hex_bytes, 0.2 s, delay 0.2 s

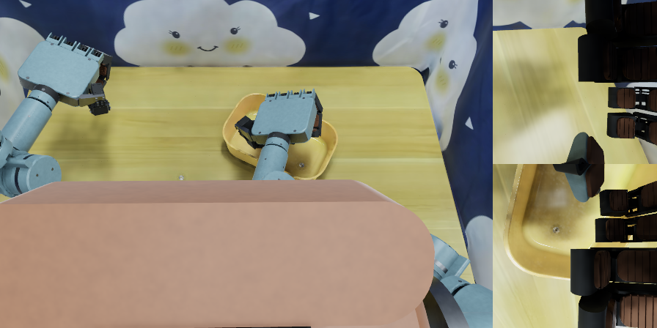R 93 757 449, 25 96 -13, -60 5 -80, 7, tips -70 -82 99, -69 -100 105, -45 -104 99, -14 -82 62, 5 -92 52. L -292 679 497, -15 99 2, -10 -4 99, 21, tips -72 82 101, -70 109 105, -48 122 106, -12 82 60, 8 91 52. Camera 846, 1 90 44, 100 -1 0

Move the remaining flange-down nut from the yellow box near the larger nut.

7DF8817F979A80D7C6F40800800800800800800800800800800800800800800800800800800800800800DA9800800800800800800800800800800800800800800800
